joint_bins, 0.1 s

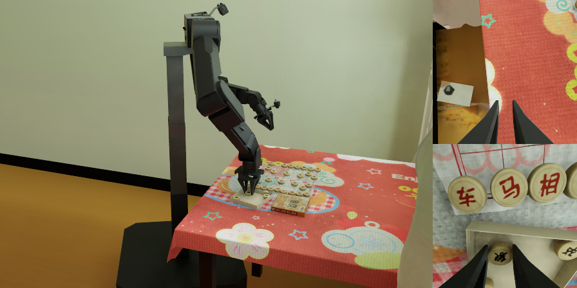R joints 3 62 54 -88 -29 15 38, 268 -403 17, 1 0 -100, 83 -56 1, 27. L joints 7 -27 -44 99 25 10 -51, 472 104 111, 47 -31 -83, -54 -84 0, 16. Torso joints 0. Base. Camera -43 -1969 797, 11 93 -34, 99 -11 0

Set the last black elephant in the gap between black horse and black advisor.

128 131 128 124 126 128 130 58 128 128 128 128 128 128 128 41 128 128 128 128
